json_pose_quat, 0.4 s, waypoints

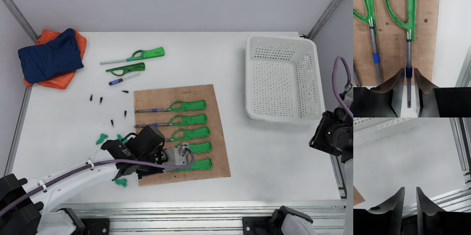R 226 -400 184, 45 -20 -87, -40 -92 1, 20. L 183 77 43, 4 -44 -90, -100 -8 0, 10. Camera 10 10 870, 39 -2 -92, -1 -100 1
{"right": {"position": [0.226, -0.400, 0.184], "rotation": [0.054, 0.948, -0.194, 0.248], "gripper": 0.020}, "left": {"position": [0.183, 0.077, 0.043], "rotation": [0.152, 0.717, -0.660, 0.167], "gripper": 0.010}}

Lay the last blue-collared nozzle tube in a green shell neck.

{"right": {"gripper": 0.018}, "left": {"position": [0.181, 0.072, 0.043], "rotation": [0.174, 0.708, -0.660, 0.181], "gripper": 0.000}}
